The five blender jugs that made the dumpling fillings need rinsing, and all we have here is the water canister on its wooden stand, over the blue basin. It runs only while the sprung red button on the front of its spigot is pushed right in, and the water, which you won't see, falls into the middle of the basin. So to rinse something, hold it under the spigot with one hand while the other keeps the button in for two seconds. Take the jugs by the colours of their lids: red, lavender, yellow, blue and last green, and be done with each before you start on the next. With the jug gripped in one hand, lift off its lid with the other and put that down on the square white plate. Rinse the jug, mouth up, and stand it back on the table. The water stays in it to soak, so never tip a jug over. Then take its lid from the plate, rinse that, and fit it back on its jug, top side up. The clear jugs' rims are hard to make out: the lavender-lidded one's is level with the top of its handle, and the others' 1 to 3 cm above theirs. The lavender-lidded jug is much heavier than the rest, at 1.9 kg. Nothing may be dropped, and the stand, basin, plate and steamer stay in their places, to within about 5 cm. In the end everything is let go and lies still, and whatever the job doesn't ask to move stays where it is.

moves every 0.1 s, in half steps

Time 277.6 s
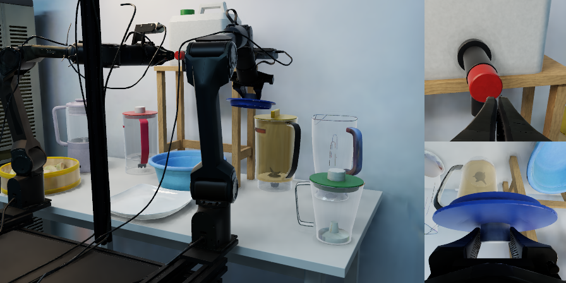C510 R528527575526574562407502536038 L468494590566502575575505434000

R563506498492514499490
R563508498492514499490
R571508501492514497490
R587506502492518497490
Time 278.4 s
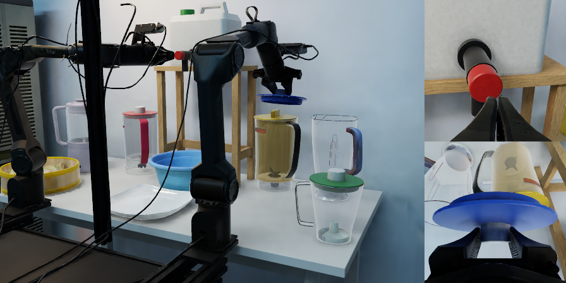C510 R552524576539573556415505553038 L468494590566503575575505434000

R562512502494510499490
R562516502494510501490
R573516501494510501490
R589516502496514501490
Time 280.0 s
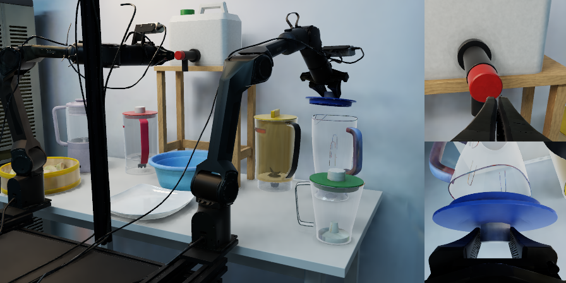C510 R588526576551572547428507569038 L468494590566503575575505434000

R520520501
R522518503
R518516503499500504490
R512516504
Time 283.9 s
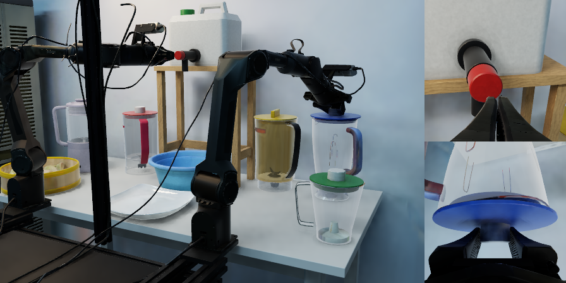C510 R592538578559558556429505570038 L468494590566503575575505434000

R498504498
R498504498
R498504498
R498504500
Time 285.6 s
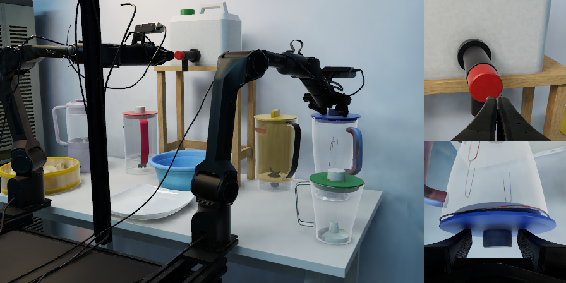C510 R591539577558560555429506570063 L468494590566503575575505434000

R491450491
R488430486
R473438465500508502500
R458456447497514508500
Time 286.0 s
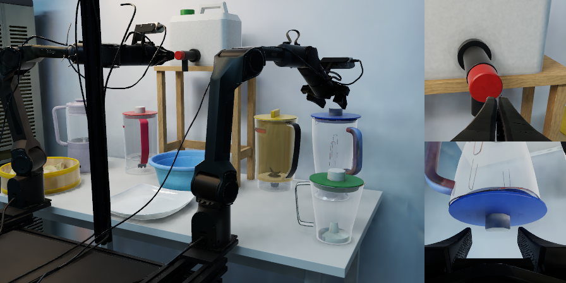C510 R589532573559561553429506571063 L468494590566503575575505434000

R460474447496516510500
R458498443494520511500
R455514438492522511500
R452524432492526513500
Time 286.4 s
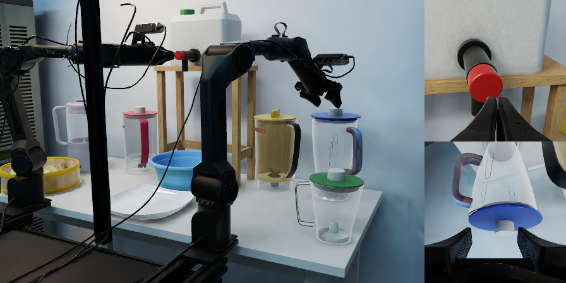C510 R582532563560567543437507577063 L468494590566503575575505434000

R465516450496520510500
R465516450497522508500
R462520445497524508500
R455528436494528509500
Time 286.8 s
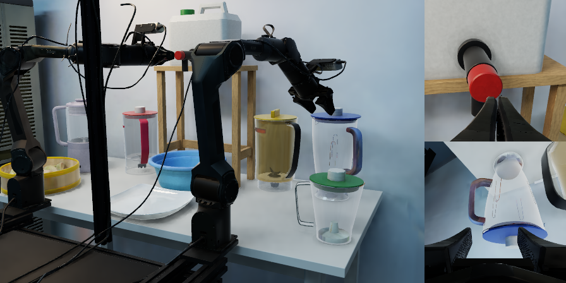C510 R575536553561572533446507584063 L468494590566503575575505434000

R469520451497522508500
R469522451497522506500
R464526446497524506500
R458530435497528506500
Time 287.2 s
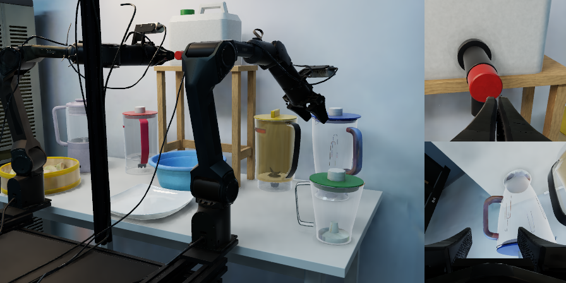C510 R569541544562575523457509590063 L468494590566503575575505434000

R469522451497522504500
R472522449500522502500
R466528444500524502500
R460534435498528502500
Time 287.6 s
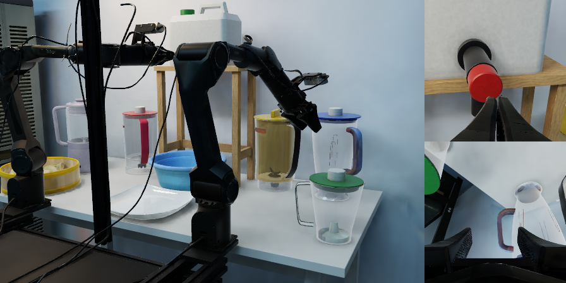C510 R563545535563577513467510594063 L468494590566503575575505434000

R471526451498524502500
R472526449500524500496
R468530444500524500500
R464536434500528500500
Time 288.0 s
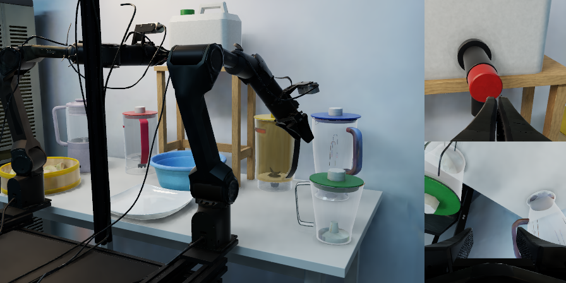C510 R558551526564577505479511597060 L468494590566503575575505434000

R474526449500524498500
R474528447502524498500
R470532445503524496500
R466540434503526496500
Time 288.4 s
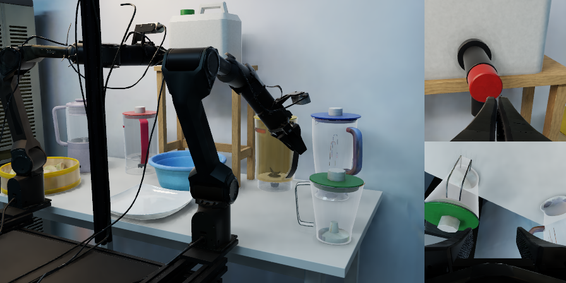C510 R553556517564577497491511599060 L468494590566503575575505434000

R476530450501522496500
R478534450503520494500
R476540450505518493500
R474546443505520493500
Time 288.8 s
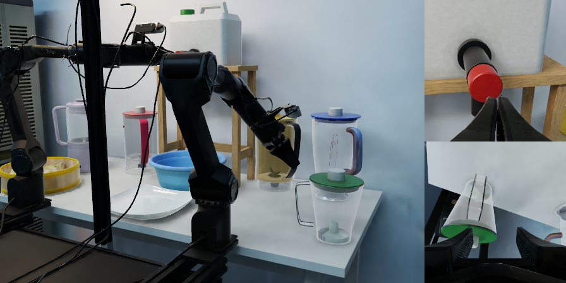C510 R548563509566575492500510599060 L468494590566503575575505434000

R481536454505518495500
R487532466505512495500
R490532476505506493500
R493530481505502493500
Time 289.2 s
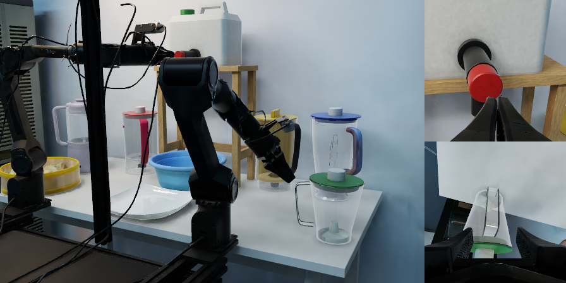C510 R545569503567574489506509599060 L468494590566503575575505434000

R496526489507502493500
R497520495507500495500
R496516497507500497500
R498510500505500497500
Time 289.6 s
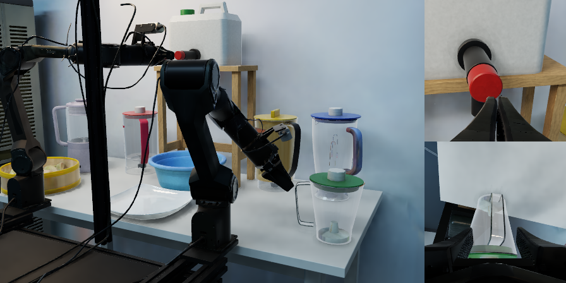C510 R545573501568572490507507600060 L468494590566503575575505434000

R500510502505498497500
R501512504505496497500
R499516504507496497500
R499514506507496497500
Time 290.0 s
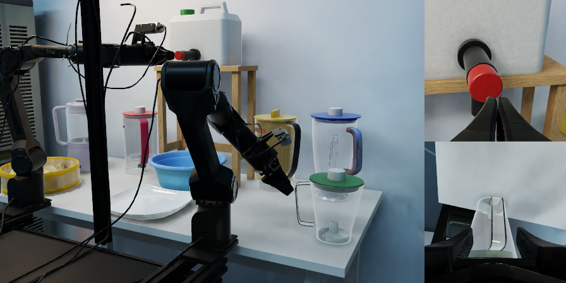C510 R544575500569572492505506600060 L468494590566503575575505434000

R501508506
R501502504
R501498504
hold
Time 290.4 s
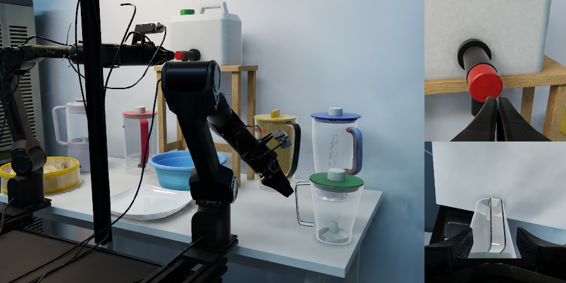C510 R544576501570571494504505600060 L468494590566503575575505434000

hold
hold
R506506503
R512512502
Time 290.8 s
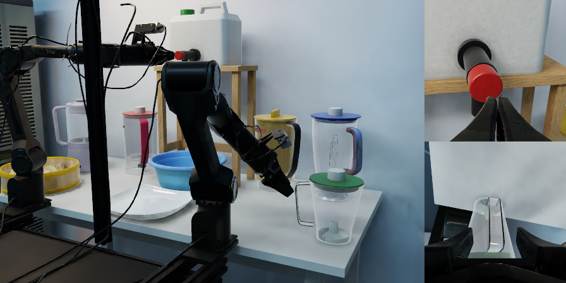C510 R545576501570571495504503600060 L468494590566503575575505434000

R524522500
R535532497
R536538500
R536538502496498499500
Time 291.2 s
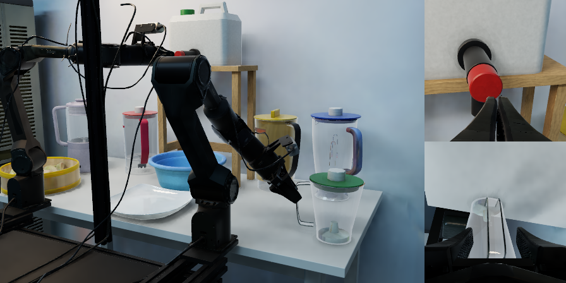C510 R550580501571570496504502600060 L468494590566503575575505434000

R528530500
R522524499
R512516498498500502485
R507510497498502502485
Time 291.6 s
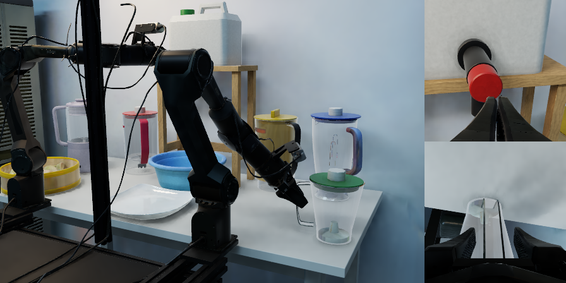C510 R553583502572570497503502600049 L468494590566503575575505434000

R501508494498502502492
R501506494
R501506494
R501506494
